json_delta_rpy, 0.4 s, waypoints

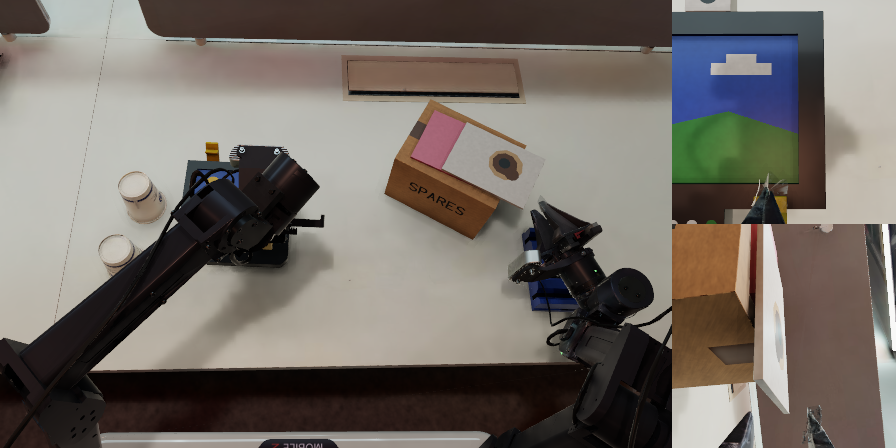R 393 -402 151, 92 39 -2, 6 -11 99, 27. L 358 46 203, 47 -1 -88, -4 -100 -1, 0. Camera 8 -11 957, 41 -6 -91, -2 -100 6

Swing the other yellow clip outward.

{"right": {"position": {"x": 6.2, "y": 1.6, "z": -9.3}, "rotation": {"roll": -6.2, "pitch": -3.7, "yaw": 6.0}, "grip": 0.32}, "left": {"position": {"x": 0.0, "y": 0.0, "z": -0.1}}}
